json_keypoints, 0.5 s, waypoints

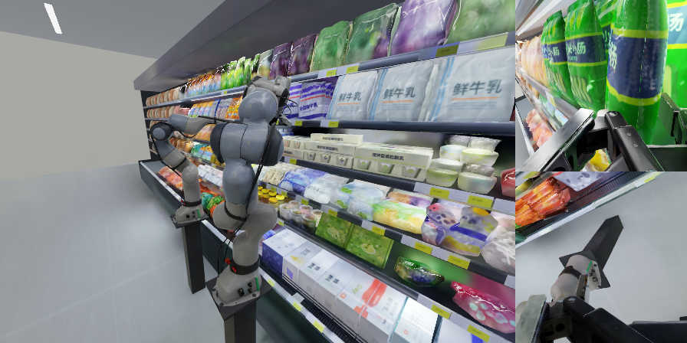R 270 -111 852, -10 36 -93, -39 -87 -29, 88. L 417 445 826, 44 90 -1, 85 -43 -30, 38. Camera -353 -946 993, 56 78 -27, 81 -58 0
{"right": {"points": [281.9, -153.5, 963.3, 291.5, -63.9, 867.4, 249.0, -157.7, 836.0]}, "left": {"points": [364.0, 337.8, 827.7, 441.8, 433.0, 817.3, 392.3, 457.7, 834.7]}}

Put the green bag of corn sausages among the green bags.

{"right": {"points": [282.2, -153.6, 963.1, 291.8, -64.0, 867.2, 249.3, -158.0, 835.8]}, "left": {"points": [408.8, 358.9, 827.5, 439.3, 475.3, 824.8, 420.2, 478.7, 830.2]}}
